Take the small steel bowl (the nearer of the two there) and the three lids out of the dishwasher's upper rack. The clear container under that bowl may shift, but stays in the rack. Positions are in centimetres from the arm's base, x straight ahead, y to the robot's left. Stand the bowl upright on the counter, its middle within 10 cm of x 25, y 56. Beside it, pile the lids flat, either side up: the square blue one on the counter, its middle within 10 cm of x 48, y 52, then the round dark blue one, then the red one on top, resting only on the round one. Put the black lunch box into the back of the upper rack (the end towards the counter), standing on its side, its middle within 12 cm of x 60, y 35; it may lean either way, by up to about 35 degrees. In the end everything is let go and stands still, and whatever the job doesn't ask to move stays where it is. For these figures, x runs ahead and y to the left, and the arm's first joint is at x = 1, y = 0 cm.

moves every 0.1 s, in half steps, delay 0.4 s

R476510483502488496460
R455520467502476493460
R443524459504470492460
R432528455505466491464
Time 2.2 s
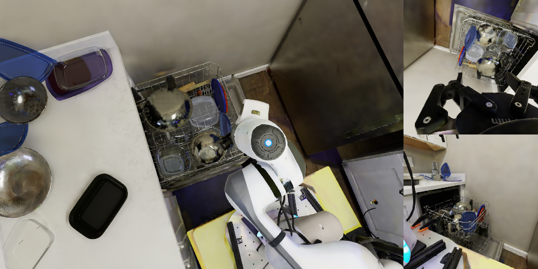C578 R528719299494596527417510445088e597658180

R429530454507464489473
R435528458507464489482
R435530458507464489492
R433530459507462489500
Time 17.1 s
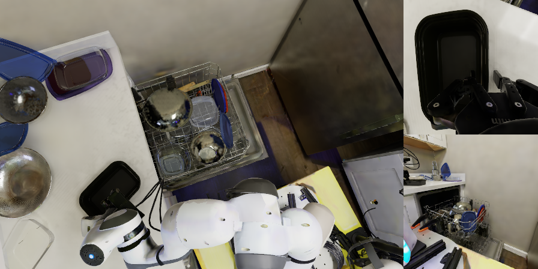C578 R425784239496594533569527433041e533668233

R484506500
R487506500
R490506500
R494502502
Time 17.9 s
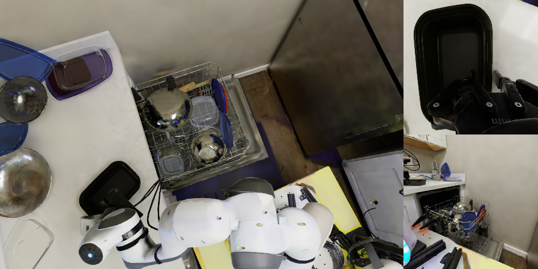C578 R423785239495594533569527433041e531669233

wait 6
R503498500502500499460
R503498500502500499460
R503498500502500499463
R503498500502500499472
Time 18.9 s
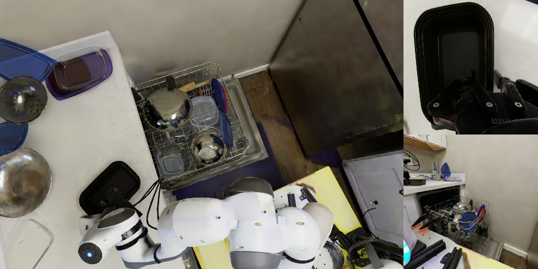C578 R422785239495594533569527433041e531669233

R504498502502500499481
R504498502500500500490
R504498502
R504498502
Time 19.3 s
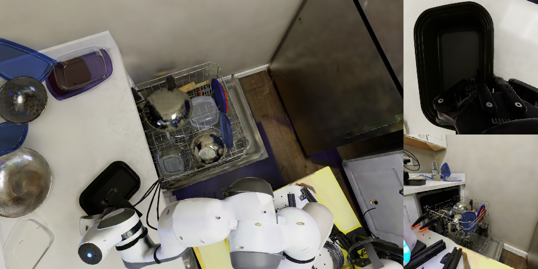C578 R422785239495594533569527433007e531669233

R504498502
R504498502
R504498502
R504498502
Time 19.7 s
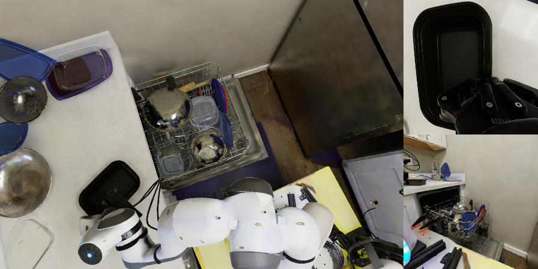C578 R422785239495594533569527433003e531669233

R504498502
R504498502
hold
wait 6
R517458505488508502497
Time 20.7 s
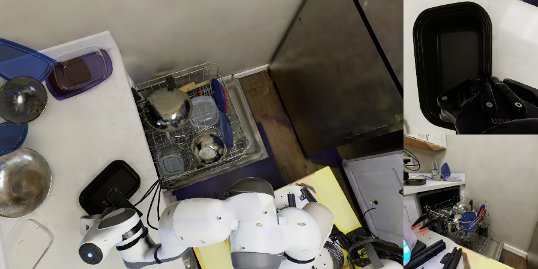C578 R423785239495594533569527433003e533668233

R533416512478516505497
R554390528467522507497
R569380544464524509497
R578408555464524509497
R579438559465522511497
R562468545472516510497
R557482544473516512497
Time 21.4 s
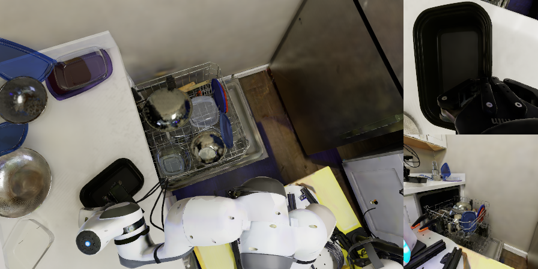C578 R428772242497598519560517422003e540663232

R554484544469516512497
R544484539473514512497
R546478550475516513497
R550474555472518513497
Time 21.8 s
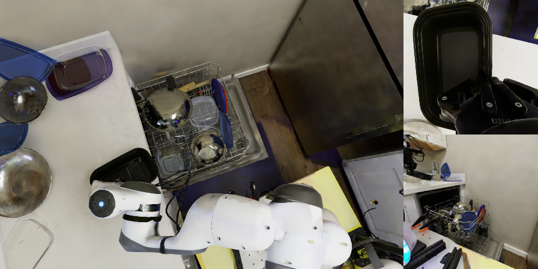C578 R439764251495600503549505413003e552656229

R544476547476516512497
R550474552472516510497
R556472550469516510497
R547472542472514507497
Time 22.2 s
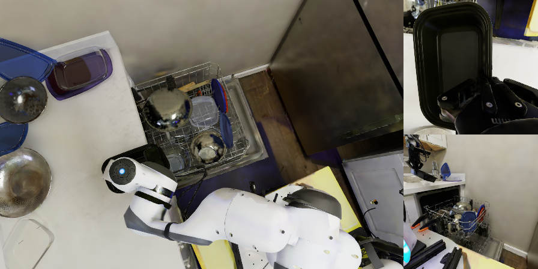C578 R448763258490599488540493408003e558654227

R551472546471516508497
R552470548469518510497
R543474540472514510497
R544476547468516511497
